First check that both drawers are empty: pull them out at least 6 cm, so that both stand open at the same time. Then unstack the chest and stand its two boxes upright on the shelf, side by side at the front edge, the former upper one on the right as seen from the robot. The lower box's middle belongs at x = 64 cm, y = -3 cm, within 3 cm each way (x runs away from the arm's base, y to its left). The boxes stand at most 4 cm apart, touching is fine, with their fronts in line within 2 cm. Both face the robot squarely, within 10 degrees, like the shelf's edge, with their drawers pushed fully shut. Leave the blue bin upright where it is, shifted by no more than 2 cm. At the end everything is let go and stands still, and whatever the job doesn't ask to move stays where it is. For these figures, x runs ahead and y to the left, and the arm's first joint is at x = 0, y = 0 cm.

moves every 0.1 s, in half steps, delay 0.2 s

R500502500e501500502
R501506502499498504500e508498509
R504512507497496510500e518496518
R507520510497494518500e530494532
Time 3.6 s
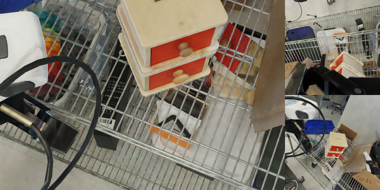C569 R465642297522597508420513558089e396536196

R511526518497492526500e545492546
R516532525495490532500e559492561
R520540531494488536500e571494577
R523548536495484540500e580498590
R528556539495482544500e586504604
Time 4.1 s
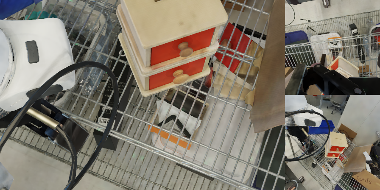C569 R466646298511599507417505555089e401535201

R536564542499482546500e589512616
R545570546502482544500e593522625
R553576549506480543500e593532631
R560580551509480540500e591544637
R568584551514478537500e586556640
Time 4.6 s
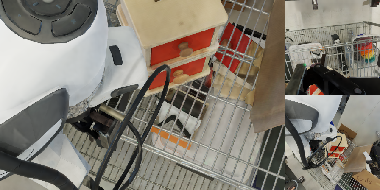C569 R470657303485599507413483547089e414536216

R578586554518478530500e580566642
R584586556522476525500e573578642
R592588556524476517500e566588638
R598586556526474510500e559598634
R603584555529472502500e550604629
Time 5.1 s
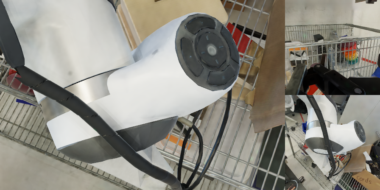C569 R483675309463591516415459532089e428546240

R604580557530468496500e541610622
R602576557530466490500e533614614
R600570558529464486500e528618604
R595564559528462481500e523618594
R589558559529460479500e517616584
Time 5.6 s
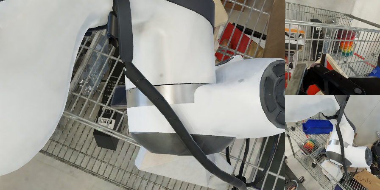C569 R498688316460588525411456513089e435561258

R579552556527458479500e512612572
R570546554523460478500e509604563
R560538551521462479500e506596552
R550532550518464480500e504586543
R539524545515468484500e503574534
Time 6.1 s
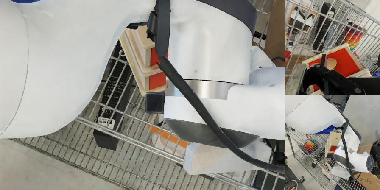C569 R511698324465588532406468486089e438577270

R531518536512474487500e503560526
R523510528509480490500e503544518
R518502518506488495500e504528509
R513496512505492497500
R509492511504496499500
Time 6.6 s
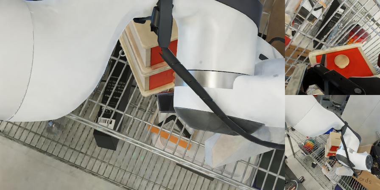C569 R517704329468589533407478469089e437588276

R508492509506496500500
R506492508
R507494506
R505498506
R503500503
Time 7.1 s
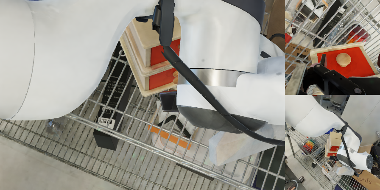C569 R518703330468588534408479467089e438589276

hold
hold
hold
hold
hold
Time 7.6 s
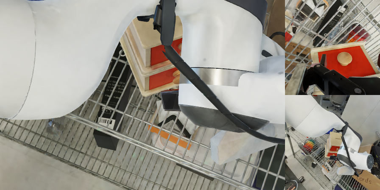C569 R518703331468588534408479466089e438590276

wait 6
R491516516500500500487
R487532532500500500487
R483546543500500500476
R484556547498500499487
R493554540497502497483
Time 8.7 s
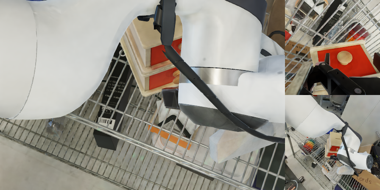C569 R516704334466587535409479465075e438591277

R501546532497504497491
R508530521495506496495
R513518514497508495500
R516510511497508495500
R514506508497508495500
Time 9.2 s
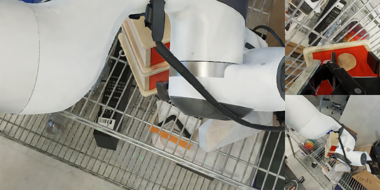C569 R513711338464587534410478463058e438596278

R513506506497508495460
R511506505497506497460
R507506504499506498460
R503506503499504498460
R502504501498502499463
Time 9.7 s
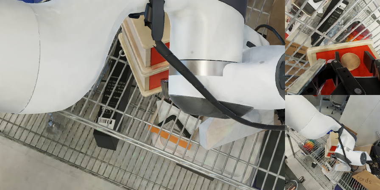C569 R514711339467588535409479466037e438597278

R501504498498500499467
R501504498498500499467
R501504498498500499467
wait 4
R506504485
R510502472
R521502444
R531502415496500499490
R530502411
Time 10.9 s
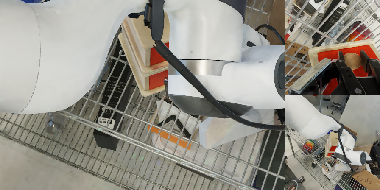C569 R515711339467588535408479466034e438596278

R533500395494496498490
R528500389494496498490
R519498408496494499490
R513498412496494499490
R511498418496494499490
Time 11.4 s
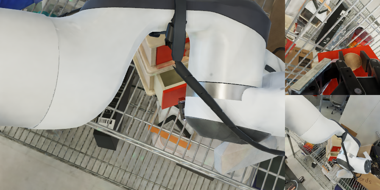C569 R521711327468589534407479468034e441595276

R509498426496494499490
R505496433498494499490
R501496448498494499490
R497496462
R492496471500494500527
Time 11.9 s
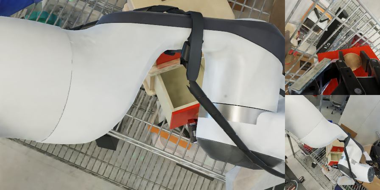C569 R525711317469589532407479469034e443594275

R491496474500494500527
R491496474500494500527
R492496477500494500520
R492492483500494500511
R495490490
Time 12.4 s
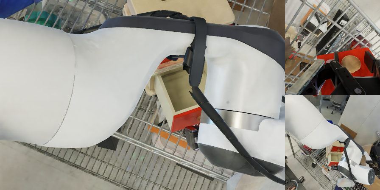C569 R525712315469590532408479468054e443594275

R492488498
R491488502
R490488505
R488490505
R491492504
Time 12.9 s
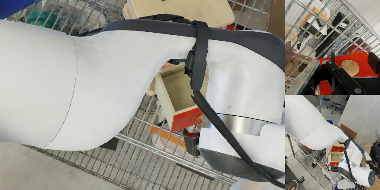C569 R525712313469590531408480466061e443594275

R494496500
hold
R505476497
R509452496
R515414500
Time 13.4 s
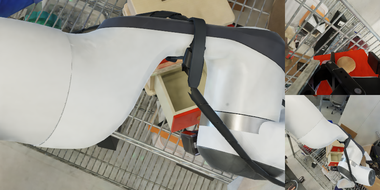C569 R524711313468590531408479466061e443592275

R516384503
R508370521501504498500
R498366537501504496500
R480384563500504492500
R464400581500504487500
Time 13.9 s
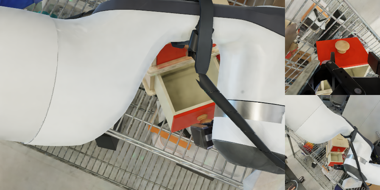C569 R527694313468590531409480465061e440585273

R453418597498504485500
R453430603497504482500
R472458575498504485500
R492480543499506489500
R509498513498506493500
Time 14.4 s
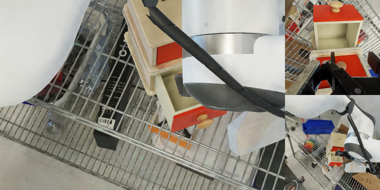C569 R518674330474591531408486463061e430575273

R521506498500508494500
R521504498500508494500
R519502506500506494500
R514500510
R507500512
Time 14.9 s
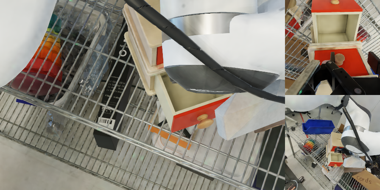C569 R518674330476592531407488464061e427574273

R503500511
R500500513
R499498510
R500498506
hold
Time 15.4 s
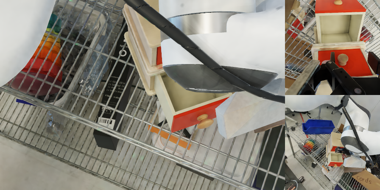C569 R519674331478593531407490466061e427574273

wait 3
R500520513
R497538526
R495554538
R498562543
R503560538
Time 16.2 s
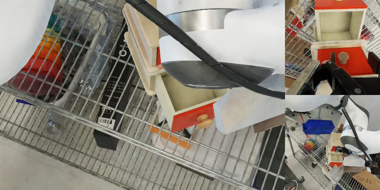C569 R518676334478592532407489466061e427575274

R510554530
R513540518
R514528510
R515518506
R513514504
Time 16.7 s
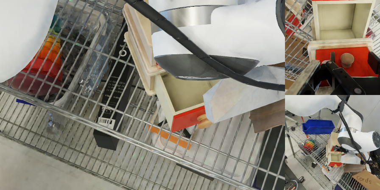C569 R516682339477592531407489465061e428579275

R512514503500500500460
R510516503500500500460
R508516502498500499460
R504514501498500499460
R502508501498498499461
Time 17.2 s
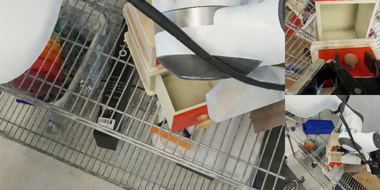C569 R518683340478592532407489466044e429580276

R500502500500498500471
R499492496500500500476
R499492496500500500476
R499492496500500500476
R499492496
R499492496
R499492496
R499492496
R503492484
R507492475
R515492450
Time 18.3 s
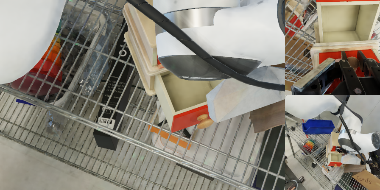C569 R518684340478592531407490466024e429581276

R521492429
R522490417
R521490412
R513488420503494503490
R505486433503494503490
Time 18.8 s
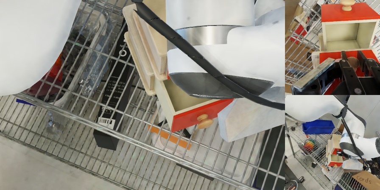C569 R524685329480593530406490468024e430581276

R496484451505494504490
R490484462503494503490
R484484477503494503490
R482484484503494503490
R480484490503494503536
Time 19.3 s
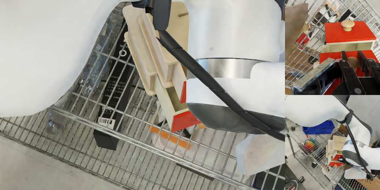C569 R528685321480593530406490468024e432580274

R479484492503494503536
R479484492503494503536
R479486492503494505528
R479490492503494505519
R482496497503496505510
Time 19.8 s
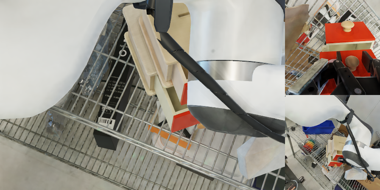C569 R528684320480593531406491468046e432579274

R487500500
R493504502
R499506502
R504504501
R506504500
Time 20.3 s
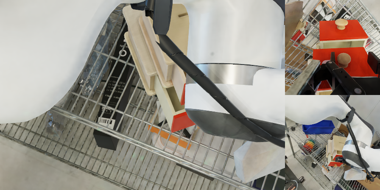C569 R525682319477592531407489465060e432576272

R507502498
R507502498
R506502500
R510504486
R517508470
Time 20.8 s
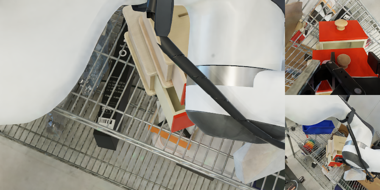C569 R525683319477592532407489466060e433576272

R518534466496500499500
R514554467
R510568474494502498500
R507558483494502498500
R510556495493502496500
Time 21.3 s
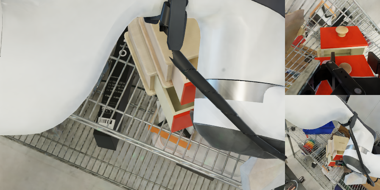C569 R527685314476592532407488466060e435577272

R512550501495504494500
R515548504496504493500
R517544505498504493500
R519540506498504493500
R521538506498504493500
